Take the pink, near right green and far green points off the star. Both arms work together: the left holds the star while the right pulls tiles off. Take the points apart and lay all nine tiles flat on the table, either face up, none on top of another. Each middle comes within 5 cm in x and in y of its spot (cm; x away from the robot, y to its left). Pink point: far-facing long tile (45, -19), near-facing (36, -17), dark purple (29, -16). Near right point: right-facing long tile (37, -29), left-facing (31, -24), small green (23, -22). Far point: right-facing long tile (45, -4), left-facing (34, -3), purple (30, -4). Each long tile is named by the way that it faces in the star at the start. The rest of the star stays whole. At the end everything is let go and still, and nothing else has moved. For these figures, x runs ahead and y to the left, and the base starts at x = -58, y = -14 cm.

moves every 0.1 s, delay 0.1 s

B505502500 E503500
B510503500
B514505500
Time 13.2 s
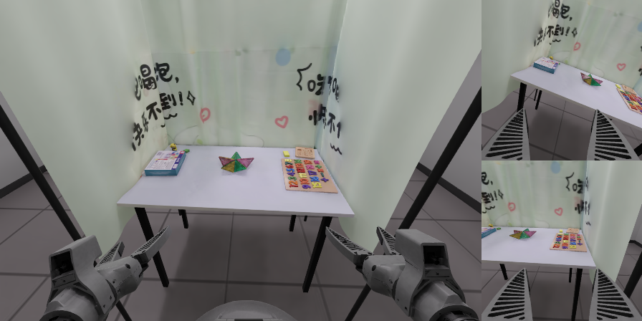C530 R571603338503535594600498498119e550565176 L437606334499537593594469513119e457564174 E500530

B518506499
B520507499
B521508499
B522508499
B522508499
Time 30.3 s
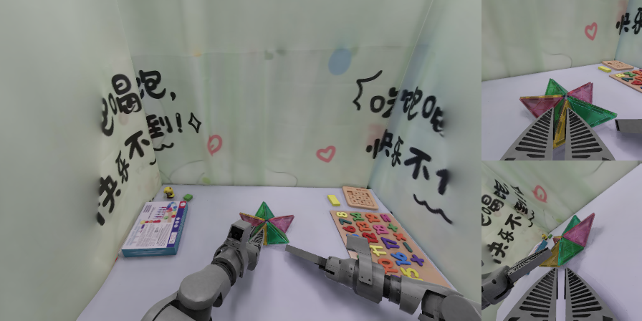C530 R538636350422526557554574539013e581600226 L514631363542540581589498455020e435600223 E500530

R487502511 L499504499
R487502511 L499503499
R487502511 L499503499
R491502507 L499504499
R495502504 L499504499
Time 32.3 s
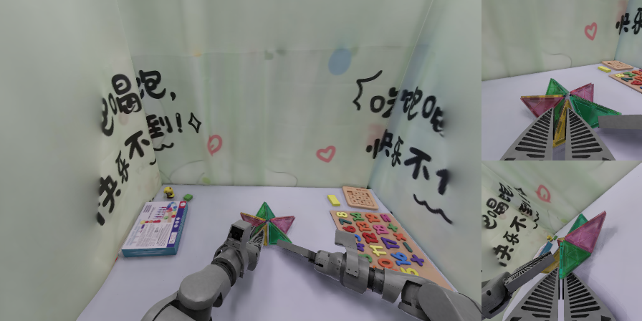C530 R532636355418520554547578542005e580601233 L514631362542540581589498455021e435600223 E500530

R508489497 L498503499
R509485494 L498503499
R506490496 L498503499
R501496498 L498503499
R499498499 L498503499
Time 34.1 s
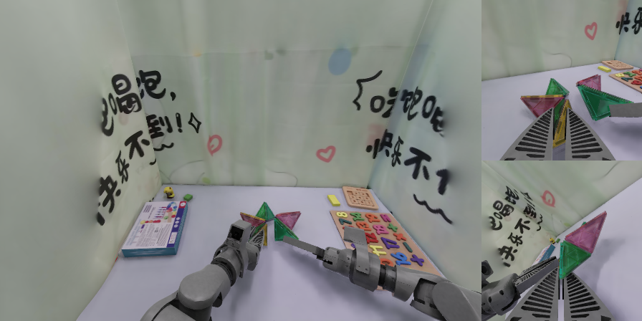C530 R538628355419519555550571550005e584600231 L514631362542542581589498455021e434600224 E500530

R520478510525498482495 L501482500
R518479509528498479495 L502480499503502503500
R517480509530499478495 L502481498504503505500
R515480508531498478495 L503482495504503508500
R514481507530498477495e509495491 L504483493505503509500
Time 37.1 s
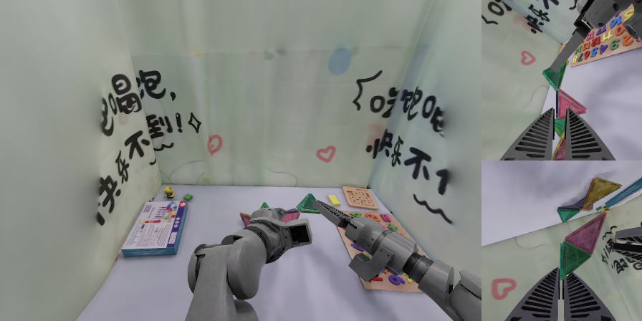C530 R560604366448508585420460456005e581595212 L533604352544551574522574436021e435600262 E500530

L502498500
L502498499
L502498499
L501498500
L501498500
hold
L506500508
L512502517501502499500
L512505520
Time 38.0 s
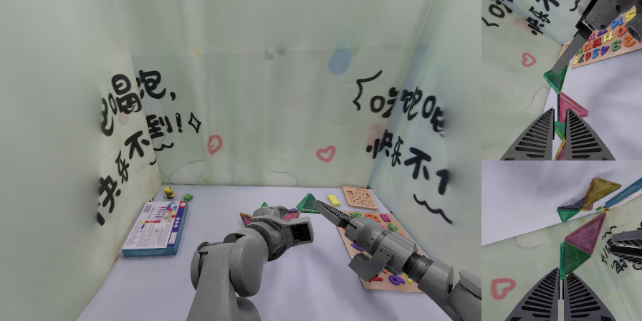C530 R560604366448508585420460455005e581595212 L535604354545551574521574436021e435600263 E500530

L509506518
L508507516
L508508515
L505506510e505501499
L502503506e503502497
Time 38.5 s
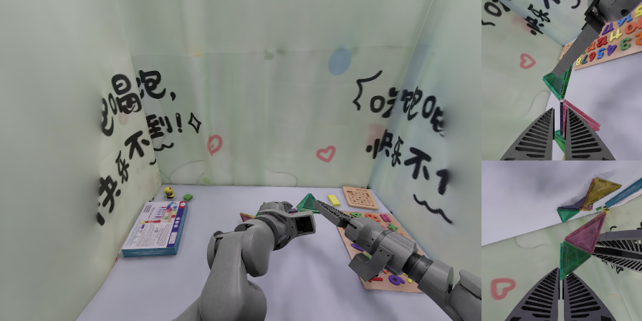C530 R560604366448508585420460455005e581595212 L540607361546550574521575437021e437599267 E500530

L501502502
L500502501
L500502500500500500480
L499502500500500500480
hold
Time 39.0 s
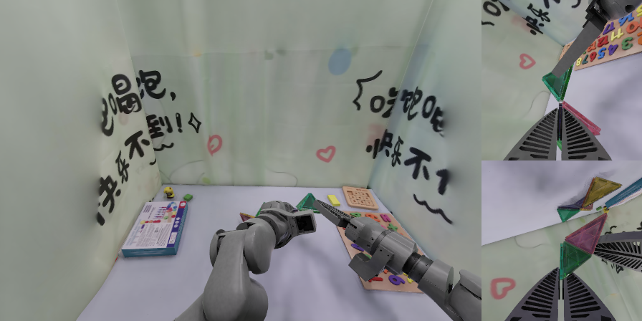C530 R560604366448508585420460455005e581595212 L540608362546550573521575437004e438599266 E500530

hold
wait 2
R501501500502496500495
R502501501504493500495
R504500502505490499495
R505500503506489499495
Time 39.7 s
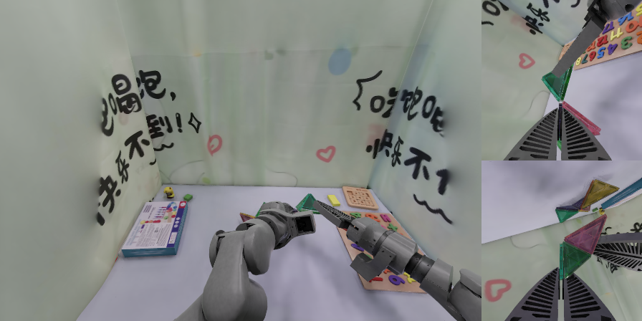C530 R560604366441504581424462447005e585596216 L540608362546550573520575436004e438599266 E500530

R505501504507488499495
R505500505507487500495
R509501504504493500495e527494519
R512502504e524490505
R520505506495503504495
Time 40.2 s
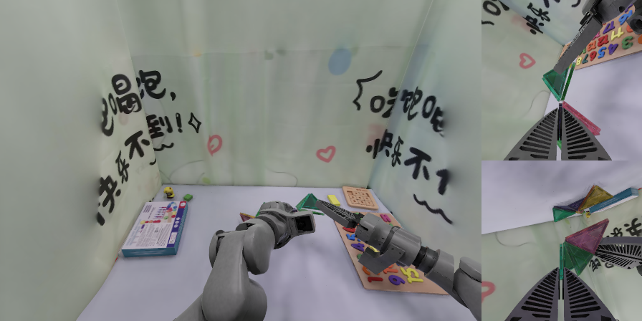C530 R563605368430498571433467433005e593596226 L540608362546550574521575437004e438599266 E500530

R525505509489506509495
R521508511486508511495
R512511511485508511495e506496496
R506514510485508512495e502498496
R503517509485507511495
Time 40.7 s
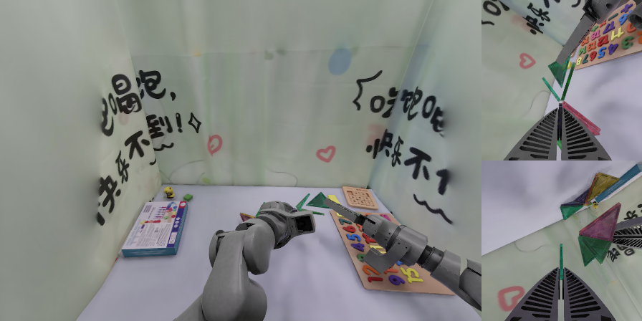C530 R572609373439503579434442452005e596594226 L540608362546550574521575437004e438599266 E500530

R501517509485508512495
R502514511486508512495
R502513511486508512495
R503512512486508512495
R502512511487508513495
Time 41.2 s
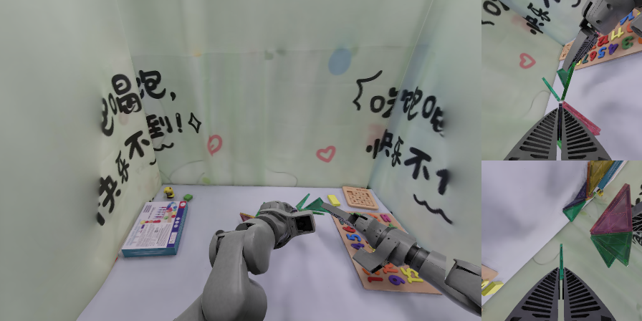C530 R573618378448513585443421477005e593596228 L540608362546550574521575437004e438599266 E500530

R502512511487508512495
R503514512486508512495
R503513512486508512495
R503513512486508512495
R503513512486508512495e490505514
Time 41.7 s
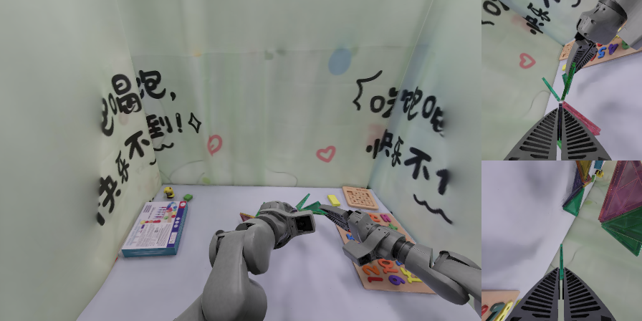C530 R574626384457526587461408508005e586600234 L540608362546550574521575437004e438599266 E500530

R503513512487509512495e491504514
R503514511488508511495
R502508508492505508495
R502506506495503505495
R501507505496503504495
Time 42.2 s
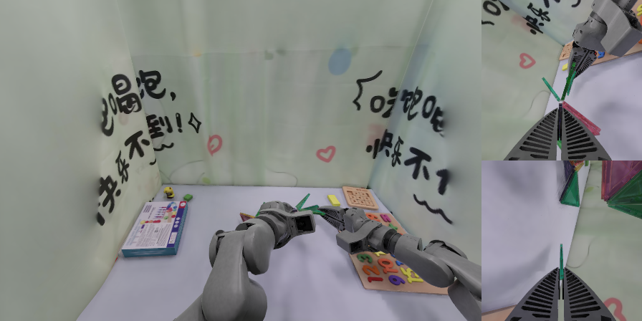C530 R575631387462535586477407527005e582602240 L540608362546550574521575437004e438599266 E500530

R500508504496503504495
R500505503497502503495
R500504502
R500504501
R500505500
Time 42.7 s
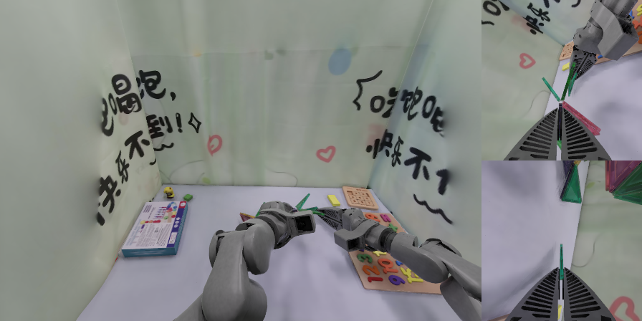C530 R575635389463537585481407532005e581602242 L540608362546550574521575437004e438599266 E500530

R500506500
R499506500
R499504500
R500502500
hold
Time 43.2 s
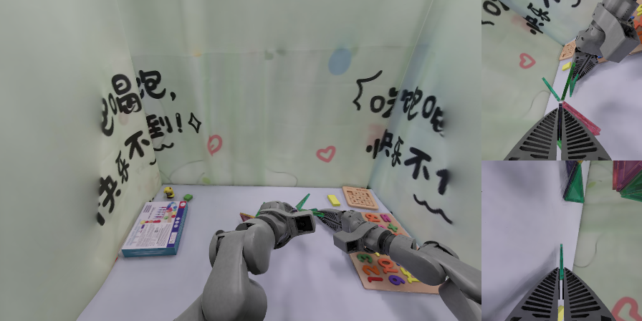C530 R575637389463537585482407532005e580602242 L540608362546550574521575437004e438599266 E500530

hold
hold
R500500500500500500519
R500500500500500500519
R500500500500500500516
hold
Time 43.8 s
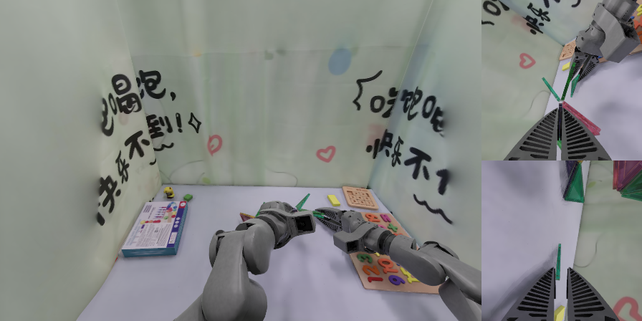C530 R576637389463537585482407532022e580602242 L540608362546550574521575437004e438599266 E500530

hold
hold
hold
R500501499493500497500
R501502497485500494500
R506495488491500496500
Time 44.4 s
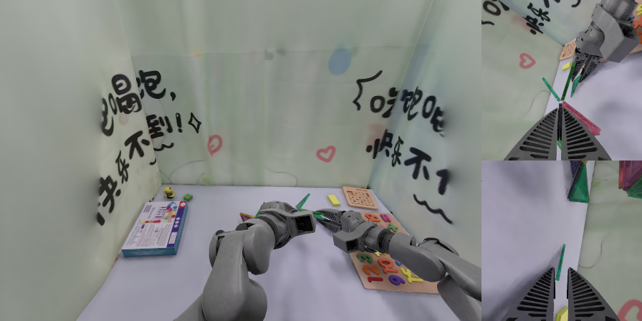C530 R576639387464545582479411540023e581602242 L540608362546550574521575437004e438599266 E500530

R512493479
R514499469
R511499467
R514483469498500501500
R516469472498501502500
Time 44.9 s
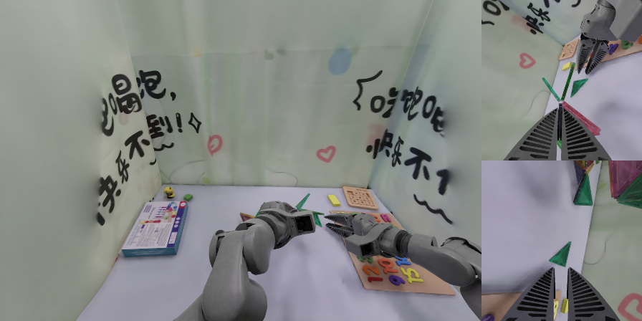C530 R582634375465549580478413544023e584600235 L540608362546550574521575437004e438599266 E500530

R516461474497503504500
R514460472496504506500e516490476
R498461470496505507500e508491470
R482465468496505507500
R471466466496505508500
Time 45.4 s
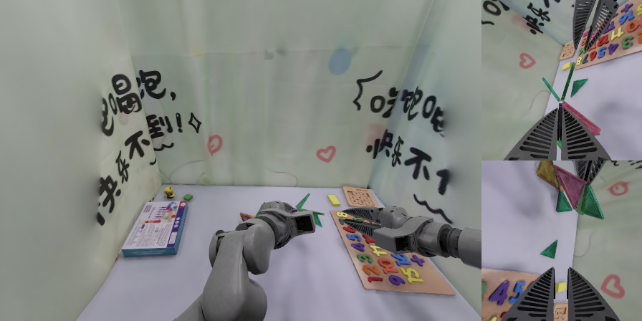C530 R584613362465550580490414550023e588597223 L540608362546550574521575437004e438599266 E500530

R468466466495505508500
R469473471496504507500e499487464
R474481478497504506500e506484465
R478490480497502504500
R481491484498501503500
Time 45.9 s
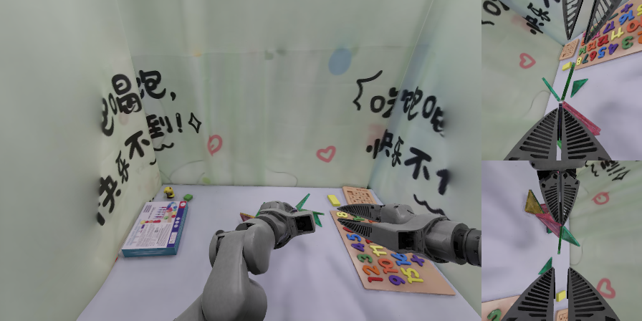C530 R572601351466550580502416554023e585593210 L540608362546550574521575437004e438599266 E500530

R487495489498501503500e506489484
R488499495498501503500e511489486
R487502497
R488501498499500501500
R491501499
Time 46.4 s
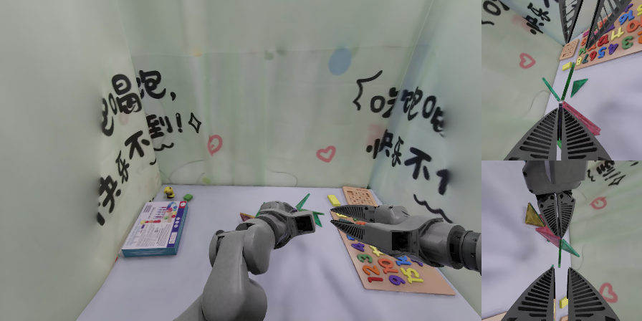C530 R565599348465550579506417556023e587590205 L540608362546550574521575437004e438599266 E500530

R492501499499501501500e507494494
R493500499e509493493
R493502498
R493502499499500501500
R494501499
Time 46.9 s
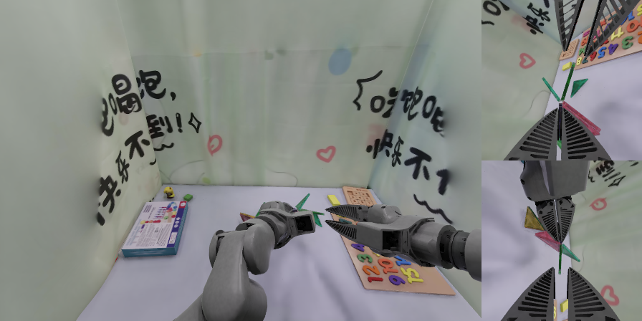C530 R561599348465551579508418556023e588589204 L540608362546550574521575437004e438599266 E500530

R497500499
Re504496497
Re504496497
hold
hold
